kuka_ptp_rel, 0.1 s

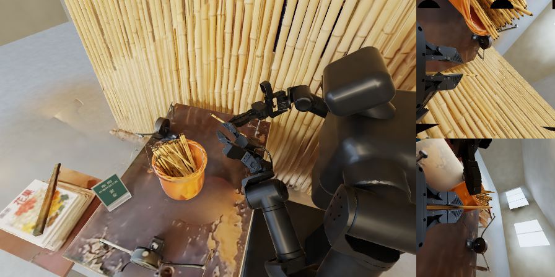R joints 40 -20 -31 -145 -42 38 34, 370 -221 209, 74 61 -29, 55 -79 -27, 8. L joints -3 20 -49 -126 60 8 31, 394 -143 241, 73 -67 -16, -36 -58 73, 28. Camera 251 476 840, 22 -66 -72, -95 -32 0

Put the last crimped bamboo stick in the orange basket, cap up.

R: PTP_REL {A1 -0.67, A2 0.28, A3 -0.13, A4 -1.50, A5 -1.57, A6 3.01, A7 -2.47}
R: GRIP(0.0)
L: PTP_REL {A1 -0.84, A2 0.50, A3 -0.53, A4 0.18, A5 1.13, A6 -0.41, A7 0.05}
L: GRIP(30.0)
